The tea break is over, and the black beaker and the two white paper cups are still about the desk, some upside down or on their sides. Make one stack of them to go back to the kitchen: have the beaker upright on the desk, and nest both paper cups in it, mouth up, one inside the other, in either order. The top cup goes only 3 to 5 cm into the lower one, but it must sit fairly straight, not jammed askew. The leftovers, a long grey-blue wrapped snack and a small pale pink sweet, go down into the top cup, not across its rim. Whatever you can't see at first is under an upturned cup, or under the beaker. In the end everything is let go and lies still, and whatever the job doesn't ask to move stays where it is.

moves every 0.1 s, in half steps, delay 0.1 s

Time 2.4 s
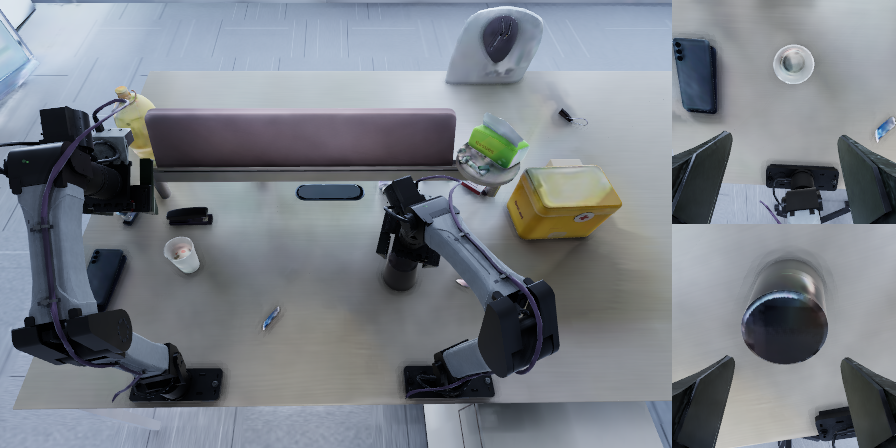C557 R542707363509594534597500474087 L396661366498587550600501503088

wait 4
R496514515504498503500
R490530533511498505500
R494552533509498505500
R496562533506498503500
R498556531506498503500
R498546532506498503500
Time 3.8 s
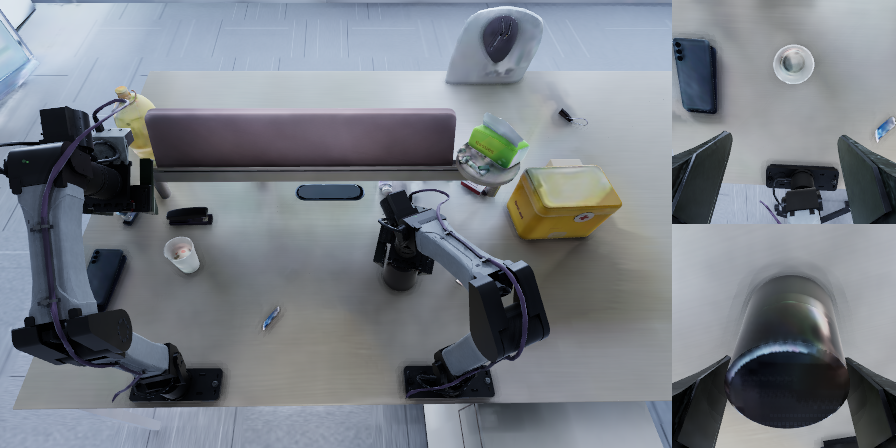C557 R542723365510594531597498474087 L396661366498587550600501503088

R502502514504498503500
R501500512504498503500
R501500510504498503500
R501502510504498503500
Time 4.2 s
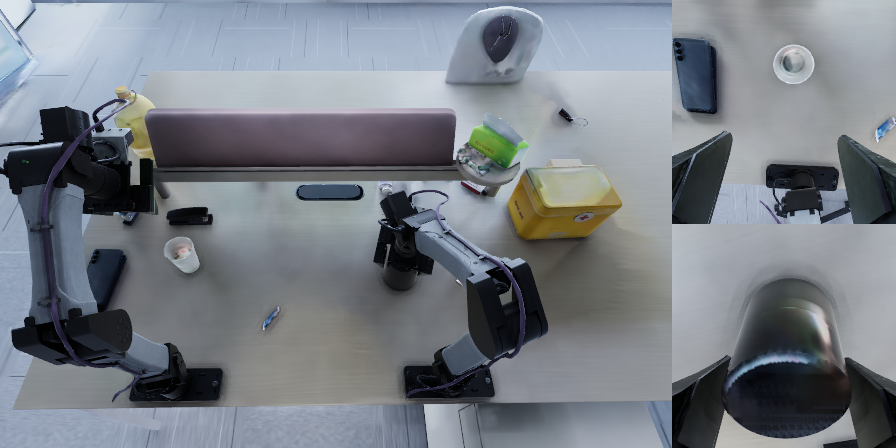C557 R542724366510594532597498474087 L396661366498587550600501503088

R499500508
R497498506
R497498504
R496498502
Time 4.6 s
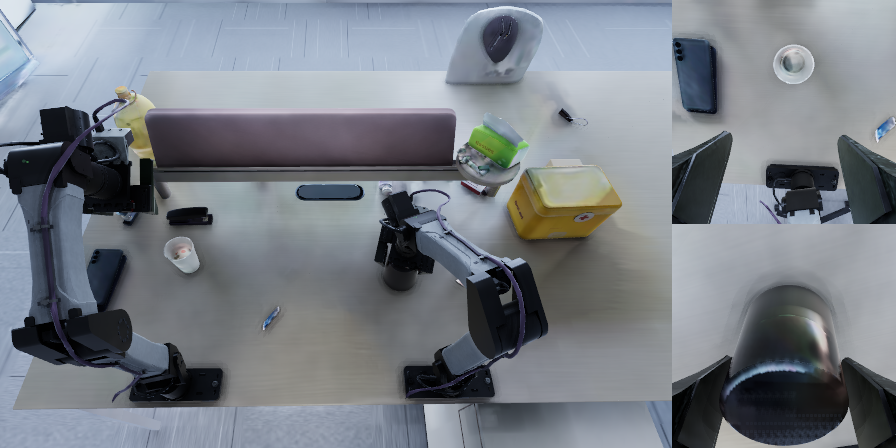C557 R542724367510594533597499474087 L396661366498587550600501503088

hold
hold
hold
hold
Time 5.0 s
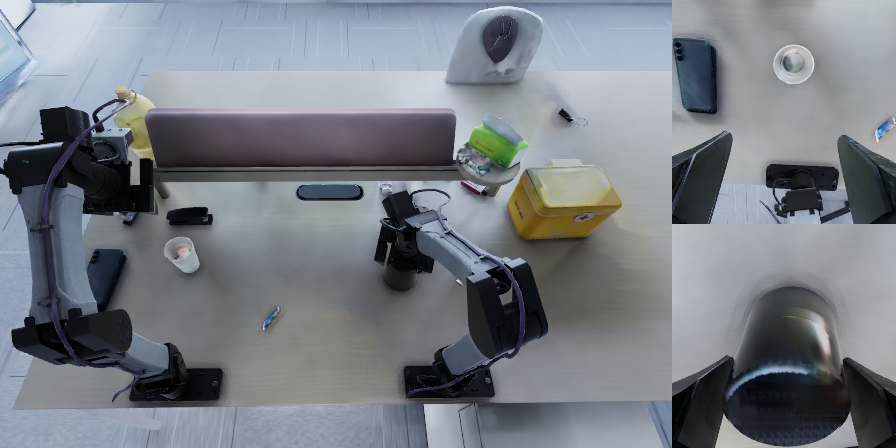C557 R542724367509594533597500475087 L396661366498587550600501503088

hold
R500498498500500500460
R500498498500500500460
R500498498500500500460
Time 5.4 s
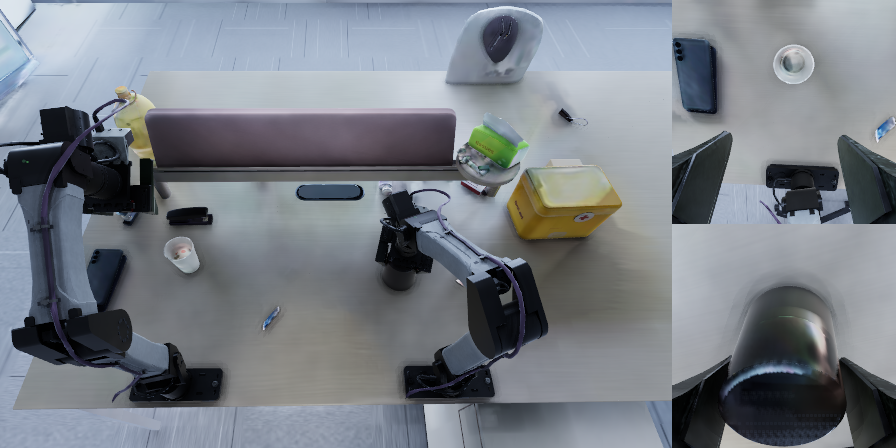C557 R542724367508594533597500475081 L396661366498587550600501503088

R500498498500502500460
R500498498500500500460
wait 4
R506476483494500497490
R514454466485500494490
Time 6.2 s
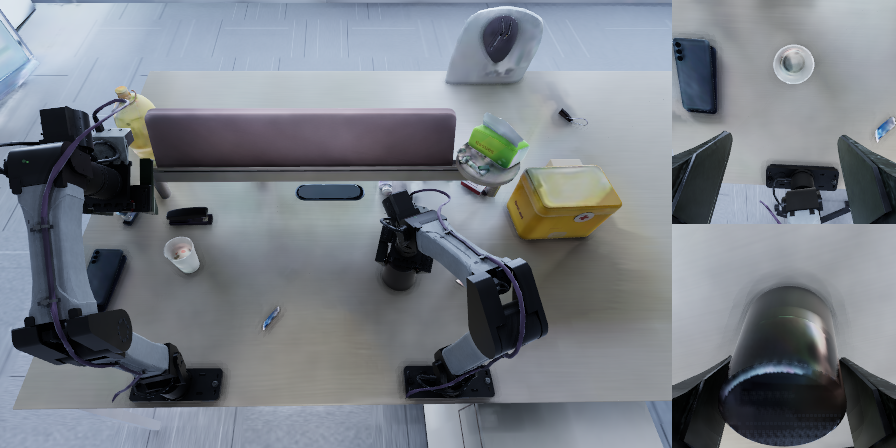C557 R542724367508594533597500475081 L396661366498587550600501503088

R513426470487502495490 L507498505503498494500
R508400483494502497490 L516494512507494487500
R500386498 L545492521511492473491
R500384502 L576488527517490458491
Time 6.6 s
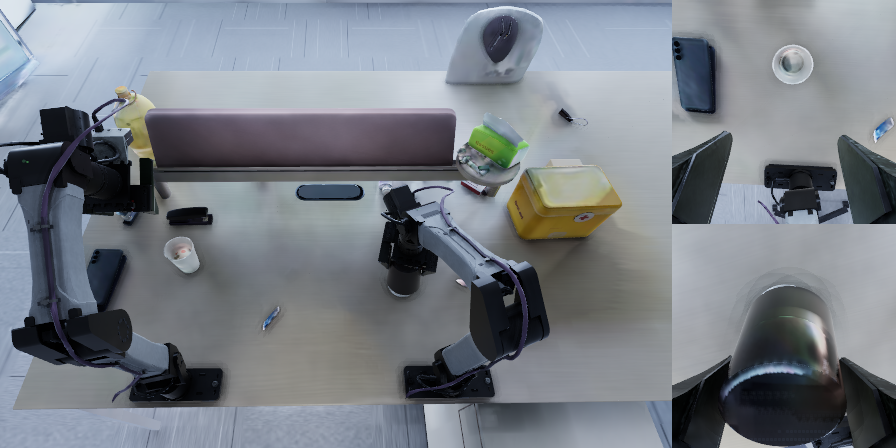C557 R544717363511596526597496475082 L397661367498586550600499505086

R496388500504500503490 L610488531520492445478
R492390499503500508490 L634484528522492435484
R473390507509498521490 L649474520522492429470
R456388517514496537490 L655468518521494423479
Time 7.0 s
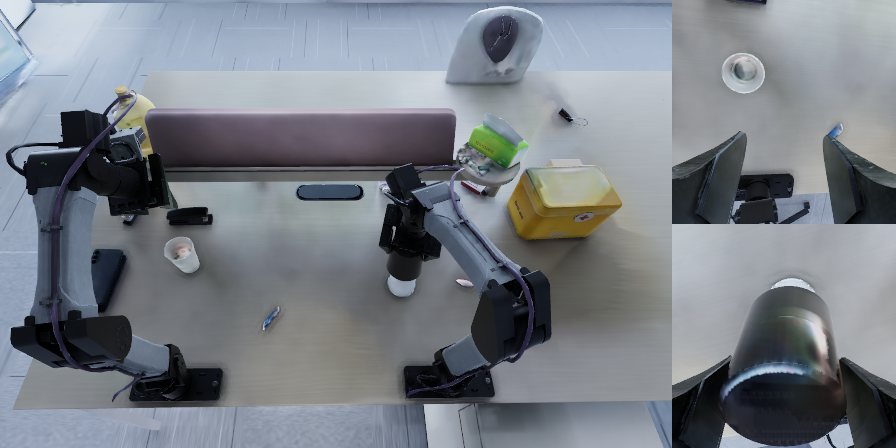C557 R542702365508595529597499475082 L411663370515583554597477509060

R451400512518498552490 L657464515515496422477
R456406505520500562490 L657466515509498420489
R462408501522502570490 L655464516502502419493
R456406503527500575490 L653462514496506420500
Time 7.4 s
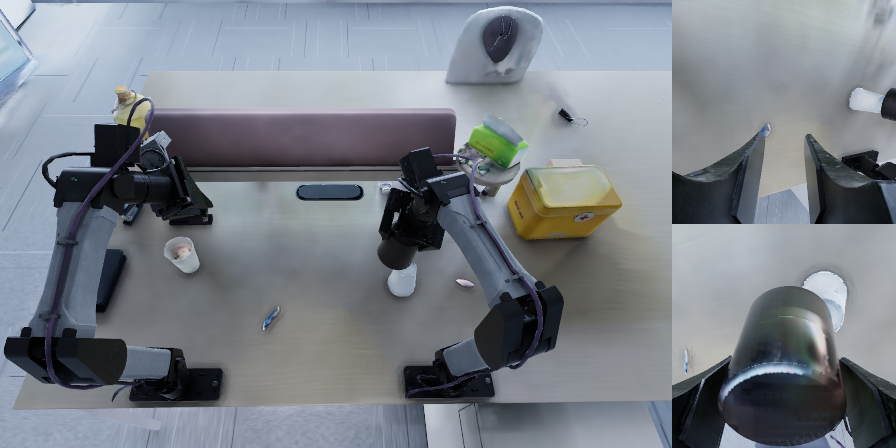C557 R538690366489593534595520475082 L433664371540573556584446510033

R451412508529500577490 L651458512490510421500
R445416515532498579490 L650456508487512423500
R444414521536498580490 L650462504479516426500
R447410525538498582490 L647470502472520431500
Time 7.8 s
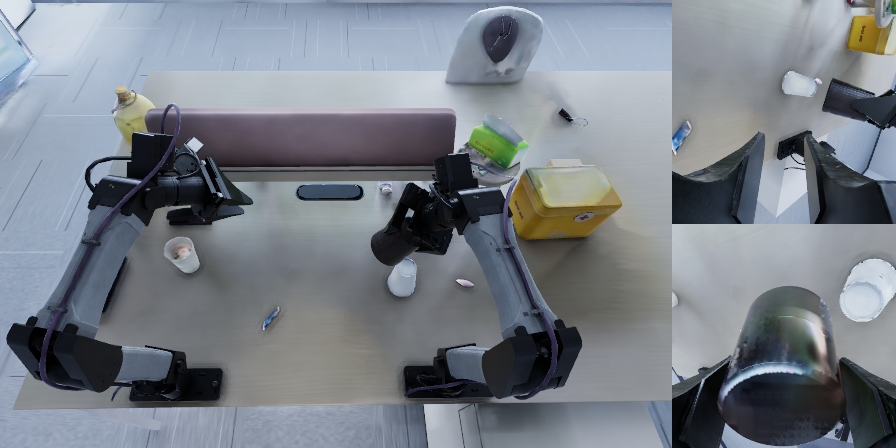C557 R536683363463583542582550473082 L455663372564559549562423514033

R451406524542498582490 L644476505464524436500
R454402524544498581490 L639480501458526439500
R458408519544498577490 L635478500455530443500
R461412515543496573490 L632476496453532447500
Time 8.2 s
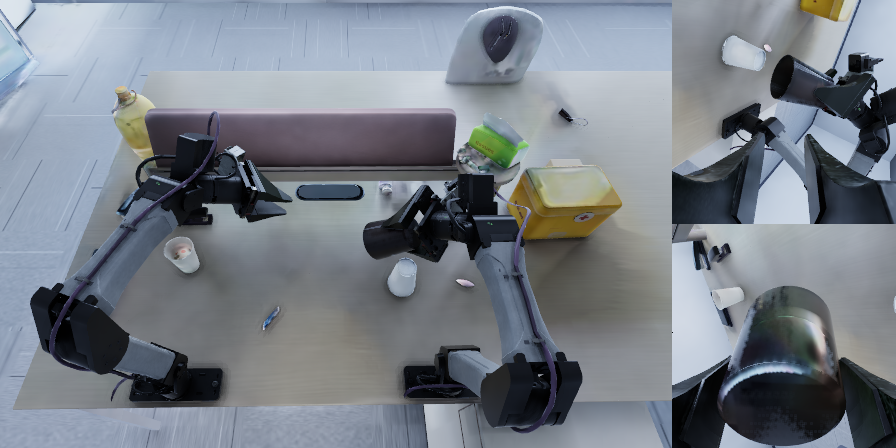C557 R532680363442563552559576474082 L476665373582547532541412526033

R465414512540494566490 L629478497454534453500
R469414512542494561490 L625472497457534457500
R471414510541494556490 L611472499465530464500
R474416505542494551490 L595476501472526471500
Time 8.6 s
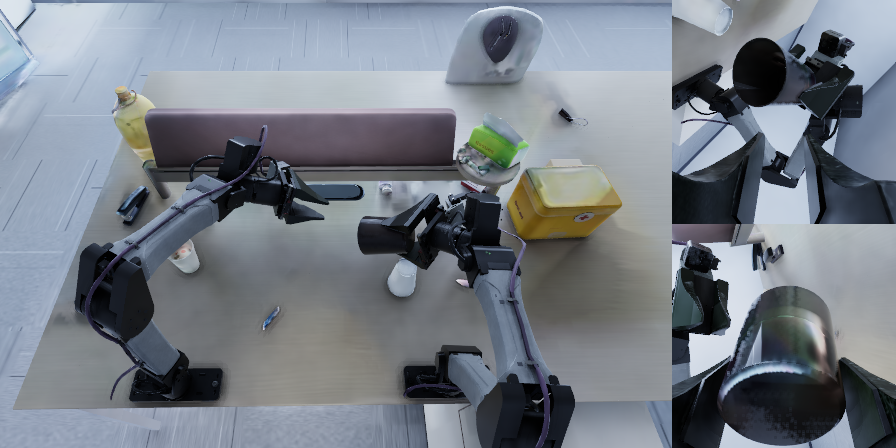C557 R529679363431542559535591477081 L496670373592538509530416545033

R478414503542492545490 L560472497485520480500
R482412502543492543490 L532468496494514485500
R484416500543494539490 L513462494500510486500
R485420494541494535490 L507464493503508488500
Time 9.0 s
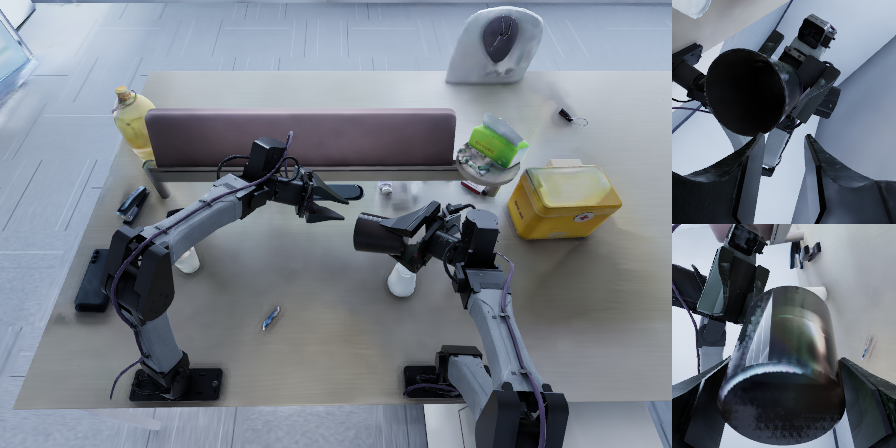C557 R527679363426524562515597481081 L504671374595532499528419552033

R485438490534494530490 L507468493503508490500
R484452488527492525490 L507470493503508492500
R487452490526492517490 L505476495503506492500
R487444492527490511490 L505486495503504496500
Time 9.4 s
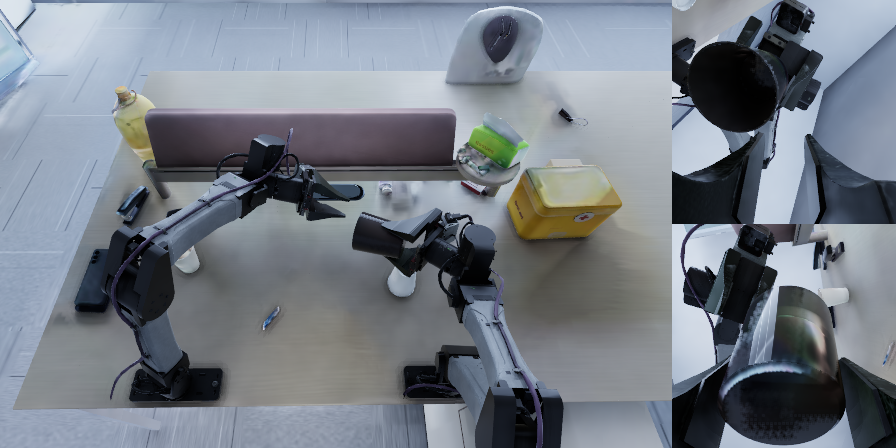C557 R526681362425514565502598481081 L505667374596529498526418551033

R489434495529492507490 L504500498
R491438495529492505490 L502504498
R491442495527492505490 L502504500
R491442495527492505490 L500504502
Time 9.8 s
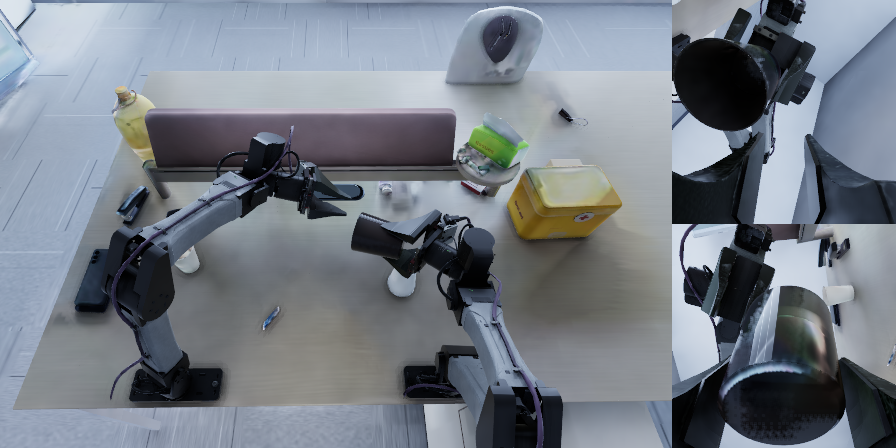C557 R526680362424511564500598482081 L505666373596527497525417550033

R494446497527494503490 L500504502
R496454498522496501490 L500504502
R498462500520498502490
R500468502516500500490
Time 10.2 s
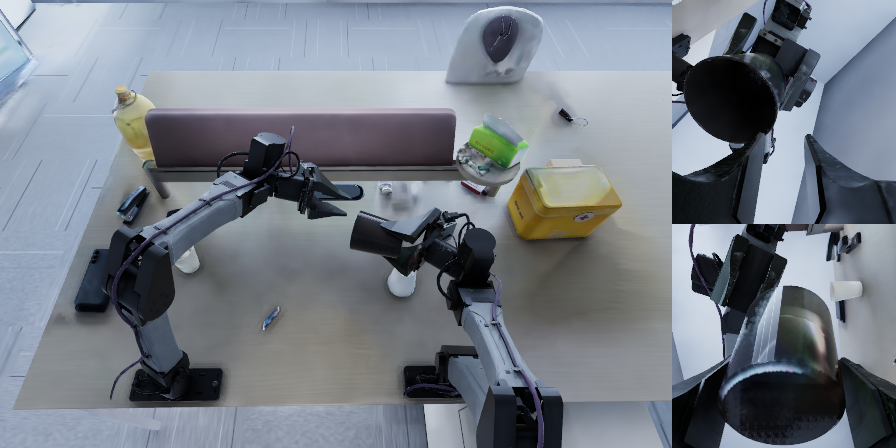C557 R525677361422507562499599487081 L505666373596527496525417550033

R500474504512500501490
R500484504508502499490
R502494504
R502504502
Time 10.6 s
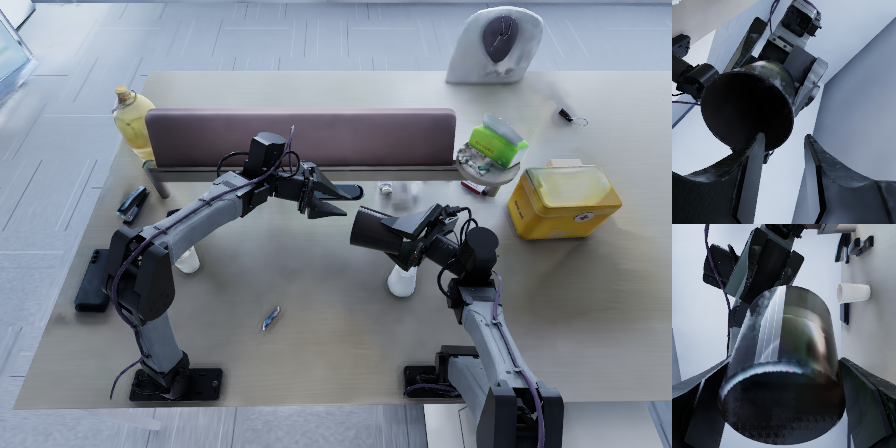C557 R524673361422502562498600494081 L505666373596527497525417550033

R502506502
R502506502
R502506504
R502506504
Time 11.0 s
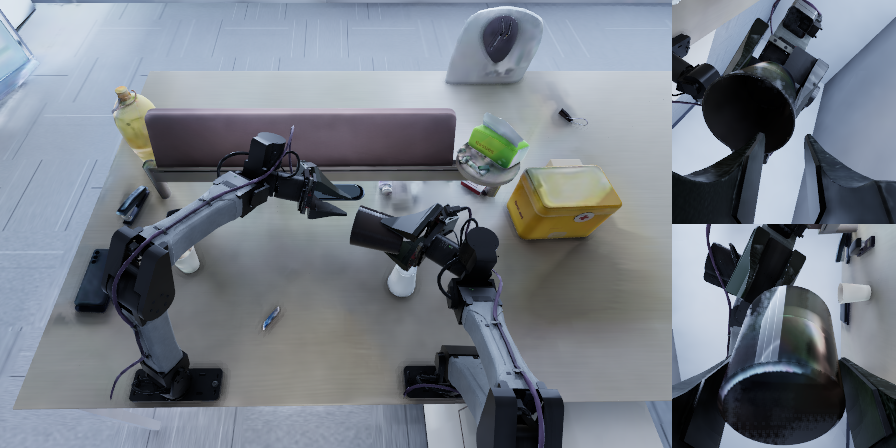C557 R524673361422502562498600495081 L505666373596527496525417550033

R502508504
R502506502
R500506502
R500506502
R500506502 L512496501498500496500
R500506502 L526490501499500492500
R500506502 L536490498497500492500
R500506502 L540488495499498490500
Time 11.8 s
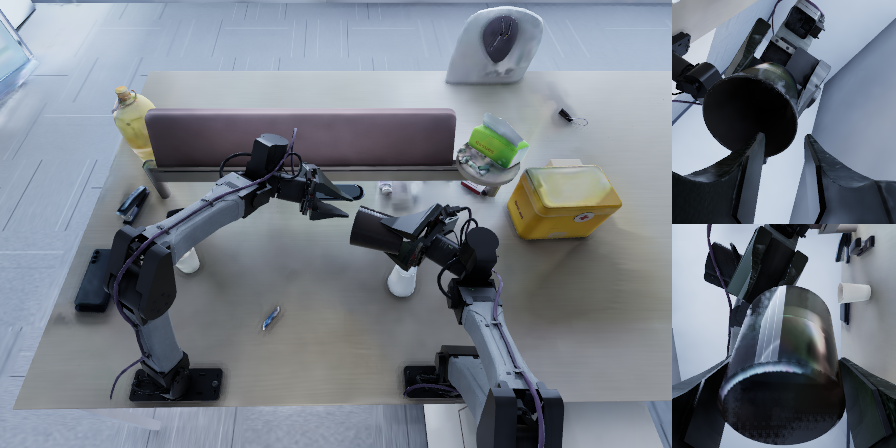C557 R524673361422502562498600495081 L507667372596527495526418551033

R500504502 L538484495501498492500
L538482497503496492500
L536486496501498494500
L536486494501500494500
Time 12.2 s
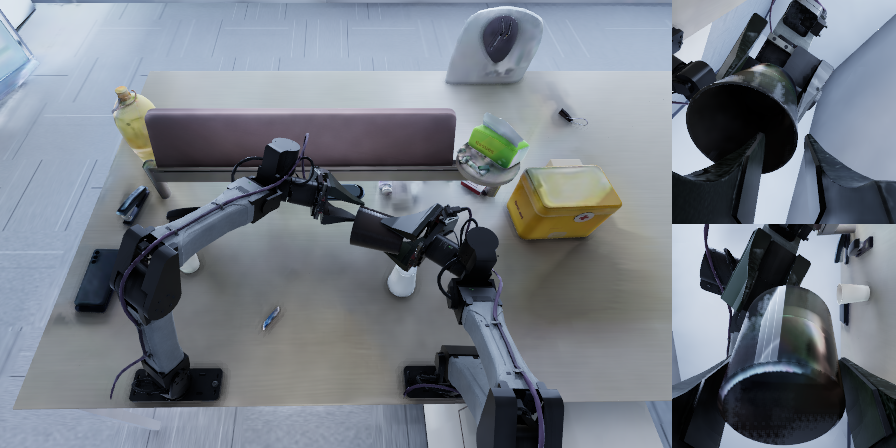C557 R524673361422502562499600494081 L513667370596526494525418552033

L526482499503498494500
L515482504503498494500
L505482507503496494500
L503484510505496493500
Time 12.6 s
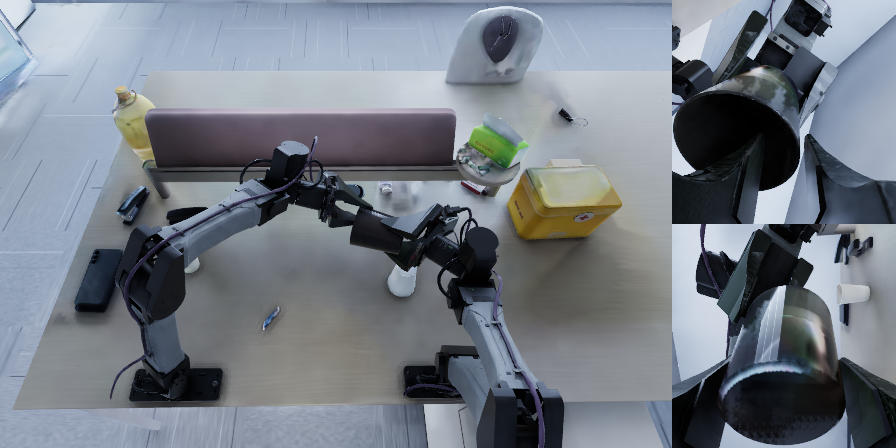C557 R524673361422503562499600494081 L517667368596526493526419552033

L503484510503496494500
L501484508503498494500
L501488506503498496500
L500492504
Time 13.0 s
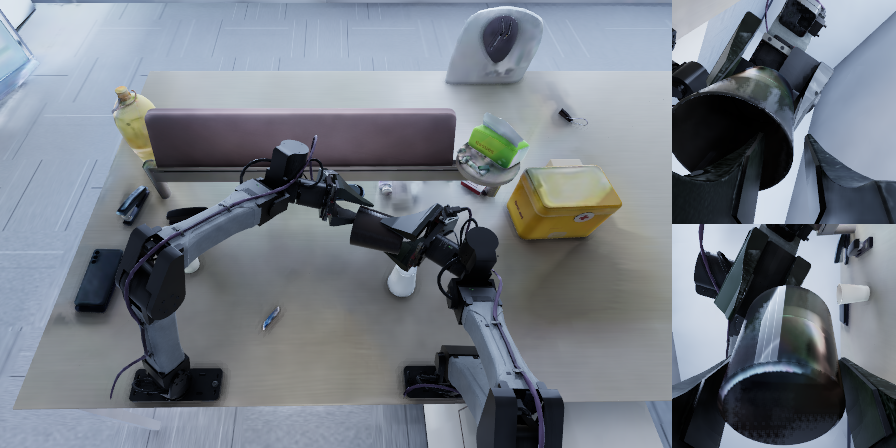C557 R524673361422503562499600494081 L517666369597525494524418552033

L500494504
L498496502
hold
hold
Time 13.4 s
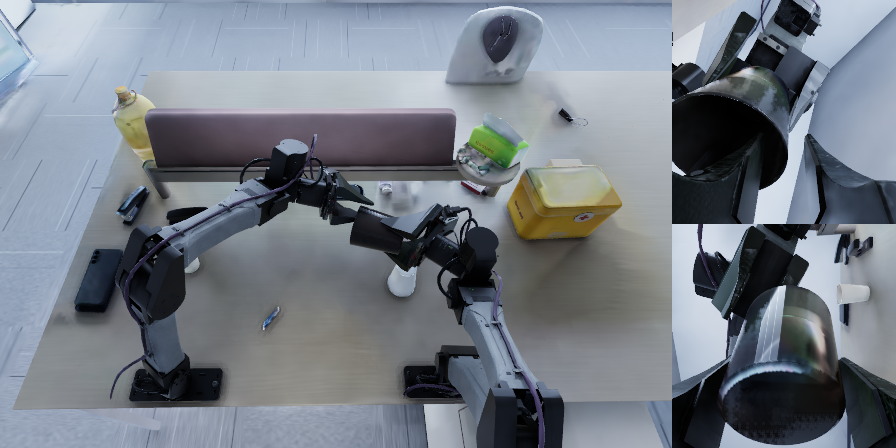C557 R524673361422503562499600494081 L517666369597524494523417551033

L498498500500500500468
L500498500500500500468
L500498500500500500484
L500500498498500500494
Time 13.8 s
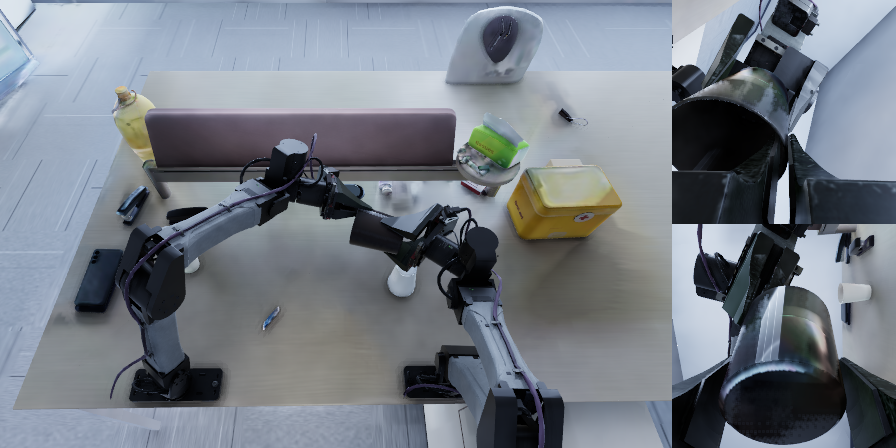C557 R524673361422503562498600493081 L517665369597524495523417550007

L498500498498500500494
L498500498498500500494
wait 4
R500502500502500498514
R500504500500498498506 L500498498
R497506488498492498505 L497502492498504500494
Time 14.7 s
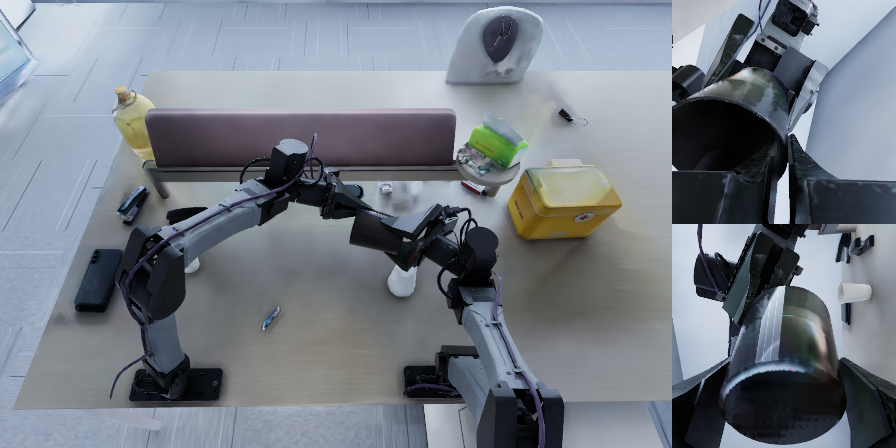C557 R524673361422502562498600494084 L517665370597524495523417551007

R491508479492486501500 L496504484498508500495
R506508467490482503500 L473520491499506508495
R521506457487480506500 L452538500498504516495
R552514460482488504500 L448546500505504526495
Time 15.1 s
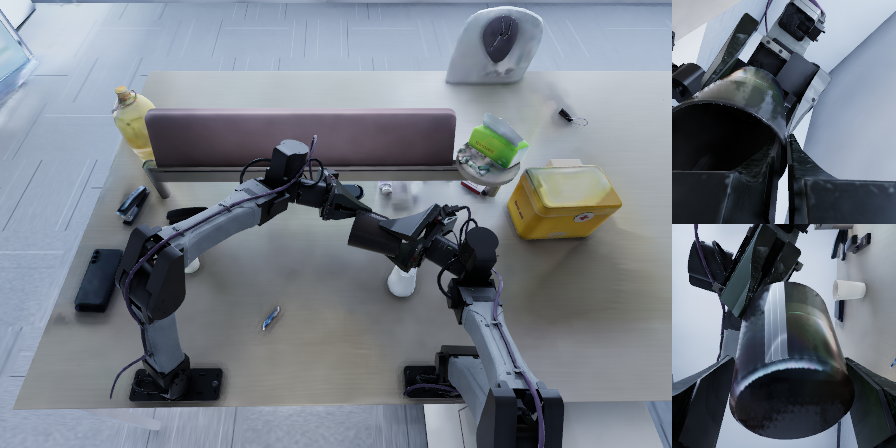C557 R524674360420503559501600497086 L517667369596526494525419553006

R573518467482498502500 L448550502514504533495
R569510474488504497500 L451554498521506542495
R554504477491504493500 L455560495524508549495
R521504475483496492500 L457554493527512553495
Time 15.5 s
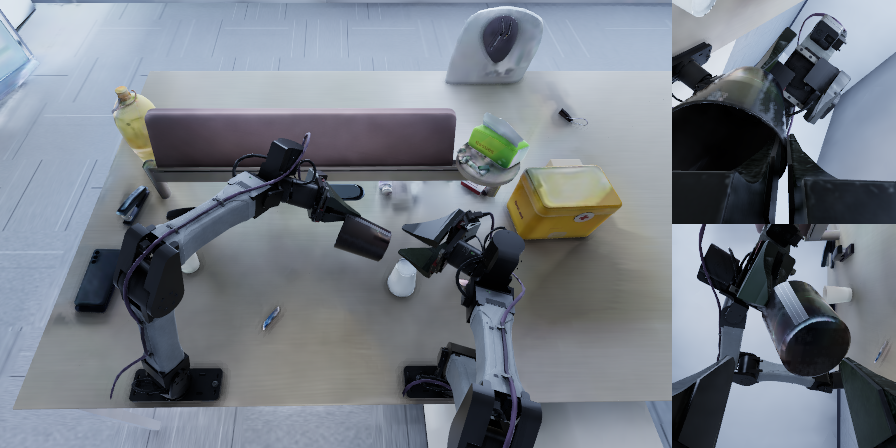C557 R537675359424506564505600496087 L511674371591541496538422550006

R503512473475494491500 L455554493529514555495
R495518472471492489500 L451558494529516561495
R495526474467494490500 L451562494530516565495
R499536478462498484500 L453560496532518565495
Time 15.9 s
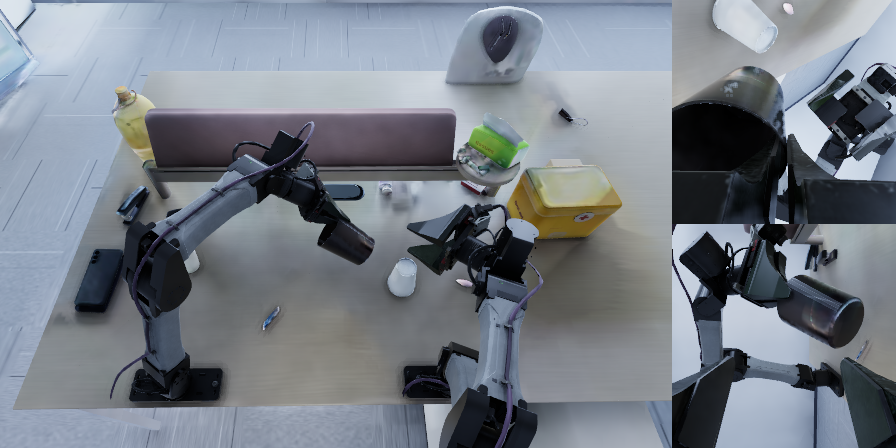C557 R539672358424514564517599499087 L505681373576565502559429538006

R504544481459504479500 L454560489532520567495
R510546483458506469500 L454558489532520567495
R512548482457506461500 L453556494532518569495
R512546482458506451500 L452556500532516569495
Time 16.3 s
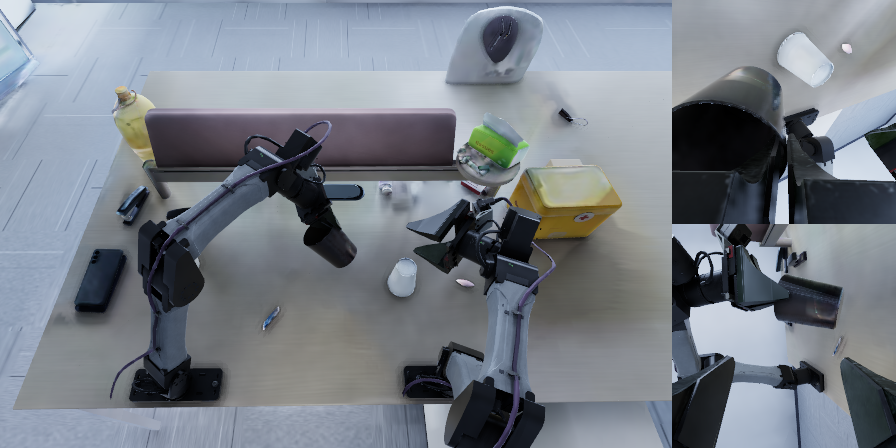C557 R541674359429530564533594492087 L500690374552584511581447524006

R516548482457506445500 L452556504533516571495
R518556482459506441500 L450554504533514571495
R522564481458508439500 L448554506535514572495
R522574481458510439500 L450550502533514571495
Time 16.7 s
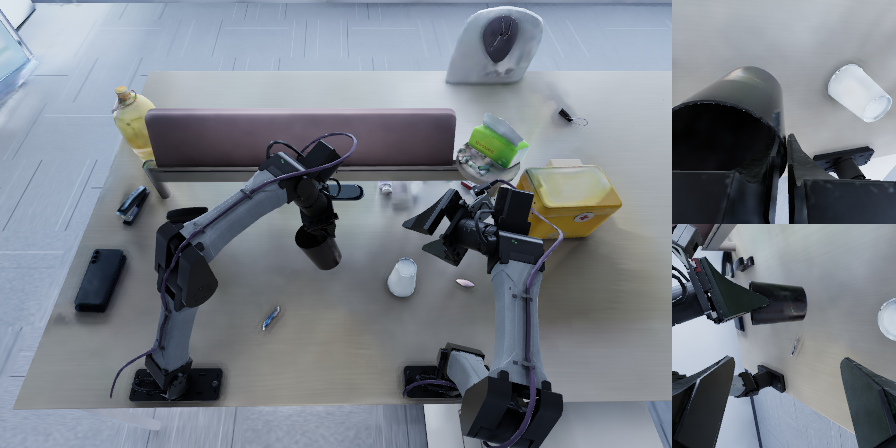C557 R543676362442554561560579486087 L496698374526594522595471513006

R526576481460512438500 L452548502530514569495
R528580483464516436500 L459548497524516562495
R531582486466516436500 L467544492518516552495
R531590486468516435500 L467526494511514541495
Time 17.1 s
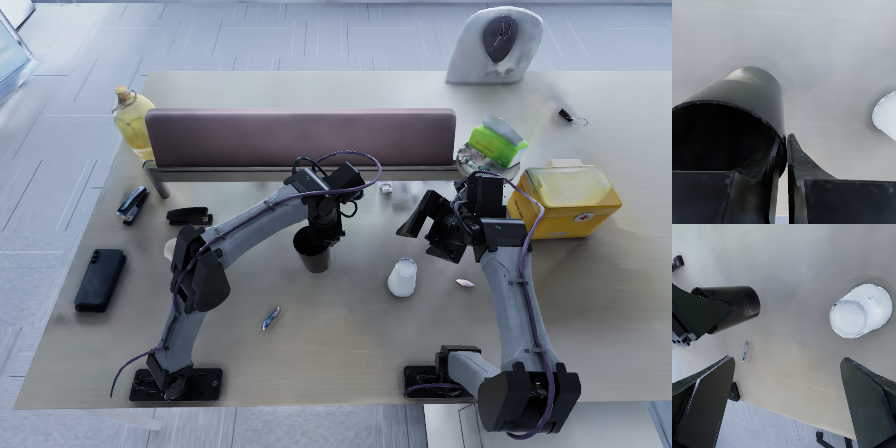C557 R543685363463575555581555481087 L495706373504594534600493506006

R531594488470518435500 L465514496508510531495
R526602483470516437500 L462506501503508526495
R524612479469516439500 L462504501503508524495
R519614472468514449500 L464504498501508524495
